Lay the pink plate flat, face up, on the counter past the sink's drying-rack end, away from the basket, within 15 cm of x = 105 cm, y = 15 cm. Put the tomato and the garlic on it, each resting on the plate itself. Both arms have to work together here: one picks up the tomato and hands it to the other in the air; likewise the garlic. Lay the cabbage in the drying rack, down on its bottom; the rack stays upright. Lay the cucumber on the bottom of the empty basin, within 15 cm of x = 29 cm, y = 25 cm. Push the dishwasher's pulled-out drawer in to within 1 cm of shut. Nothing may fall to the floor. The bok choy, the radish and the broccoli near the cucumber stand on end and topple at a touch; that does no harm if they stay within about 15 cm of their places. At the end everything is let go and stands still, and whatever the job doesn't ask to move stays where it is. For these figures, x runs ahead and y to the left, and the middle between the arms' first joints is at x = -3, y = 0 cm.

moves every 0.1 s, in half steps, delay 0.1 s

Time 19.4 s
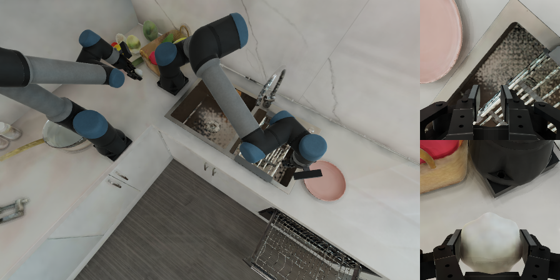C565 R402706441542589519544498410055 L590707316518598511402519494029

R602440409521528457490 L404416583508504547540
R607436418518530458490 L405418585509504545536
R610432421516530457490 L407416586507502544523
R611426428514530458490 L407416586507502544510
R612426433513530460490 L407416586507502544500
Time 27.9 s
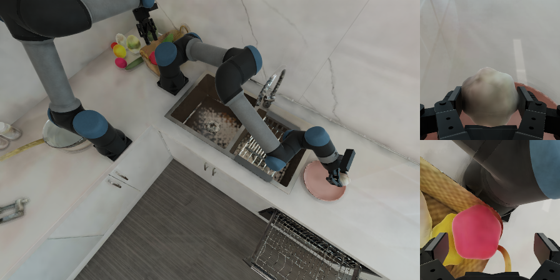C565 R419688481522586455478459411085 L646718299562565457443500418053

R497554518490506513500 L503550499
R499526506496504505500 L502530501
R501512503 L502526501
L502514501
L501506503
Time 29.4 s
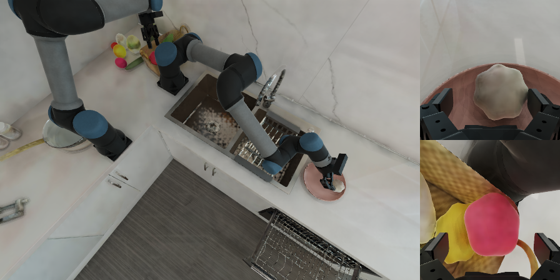C565 R419697484514585450478453415085 L646727299563565457443500418076

R499514491498492506500 L489476511
R499526482499486508500 L483462514
R501534478499486508500 L478454515
R503542473499490506500 L477450514
R507544473 L475448513
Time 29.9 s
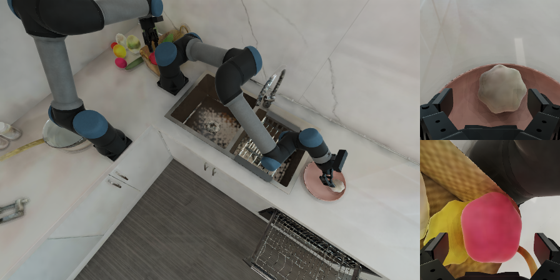C565 R419702481514585449487451414085 L643722302563565457444500417076

R507538475 L478454510
R507530479 L479462508
R504520485 L486476503
R505516489 L492486499
R502504494500498500460 L497494497
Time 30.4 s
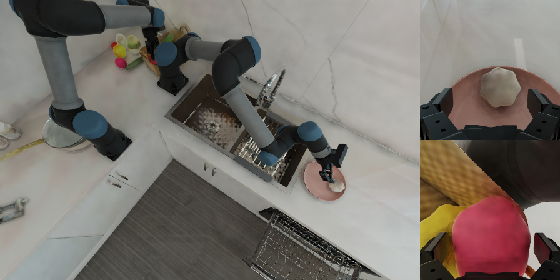C565 R420710476514585449488450414085 L639714304563565457444500417076

R502496501500498500460 L497494497
R501494503500498500460 L497494497
R500492504502500501460 L497496497
R499494502502500501460 L497496497
R498492504502500501460 L499498497
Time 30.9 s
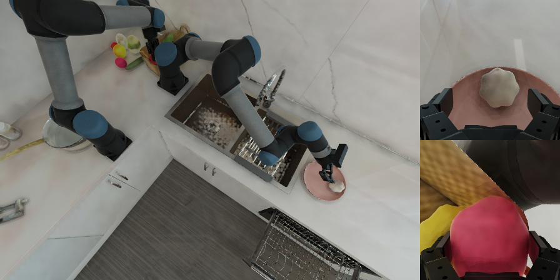C565 R420710476514585449488450414070 L639714304563565457444500417076

R499494502
R499494502
R499496502
R499496502
R499496502
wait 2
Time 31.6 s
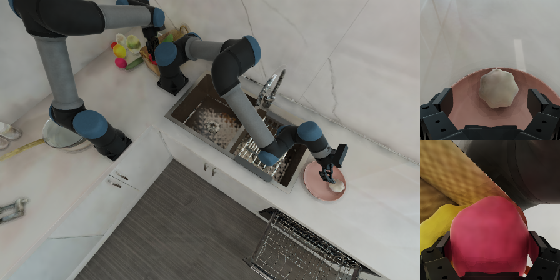C565 R420710476514585450489451414070 L639714304563565457443500417076

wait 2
R498482506 L489490506501502503500
R498462510 L480480511503506508500
R496438515 L456458527506514516500
R495428517 L442444538509518519500
R491420522505496493490 L418428559513522525500
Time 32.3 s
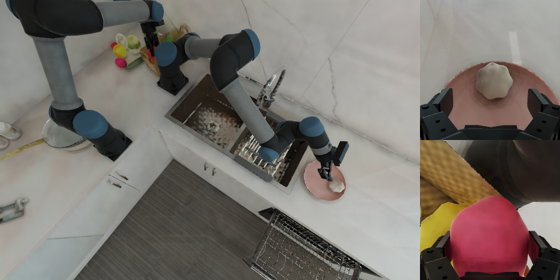C565 R419702478514585450489451414070 L634709306556570456439499421076

R488420523510492491490 L407422569513524530500
R491404516522484483490 L396418580514526532500
R499390508531478478490 L393418582513526532500
R520374485538474473490 L391418582513526530509
R537370466536474472490 L390418579512524529509
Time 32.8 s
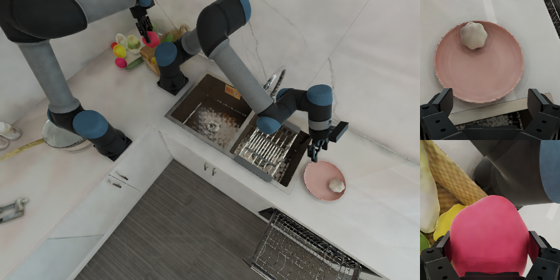C565 R418681482528590465494465406070 L611692321529585456426491433076

R557378437534478471490 L392416575511522526508
R567390424532480472490 L390416573507522525500
R582416409529484469490 L391414571505522524500
R588432405527484468490 L389414570505522524500
R593464405522488468490 L389414572505520524500
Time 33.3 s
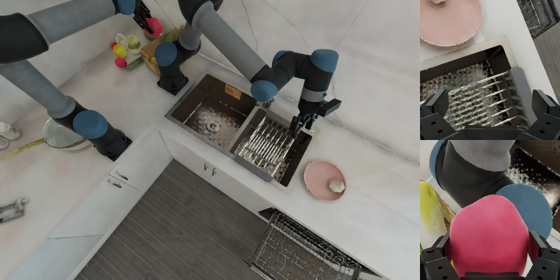C565 R432656467552585496506491401070 L586673337503591459418479447085

R592482411519490471490 L388418574504520521500
R590508421514494471490 L388422578503520523500
R589518429512494472490 L389426581503520523500
R586530437509496473490 L389434587503520523500
R586534441508496475490 L389442592503520523500
